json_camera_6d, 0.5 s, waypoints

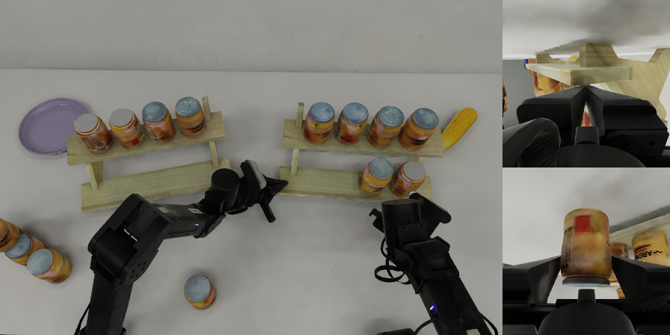R 351 133 798, 46 -9 88, -75 -58 33, 65. L 82 42 927, 88 -24 41, -41 -81 42, 0. Camera 892, -1 -47 -88
{"right": {"position": [0.351, 0.133, 0.798], "rotation": [-0.484, 0.811, 0.329, -0.745, -0.579, 0.330], "gripper": 0.065}, "left": {"position": [0.082, 0.042, 0.927], "rotation": [-0.232, 0.539, 0.809, -0.413, -0.808, 0.420], "gripper": 0.000}}

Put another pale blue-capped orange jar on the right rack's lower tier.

{"right": {"position": [0.243, 0.058, 0.814], "rotation": [-0.486, 0.794, 0.366, -0.724, -0.600, 0.340], "gripper": 0.044}, "left": {"position": [0.080, 0.049, 0.936], "rotation": [-0.257, 0.558, 0.789, -0.420, -0.800, 0.429], "gripper": 0.000}}
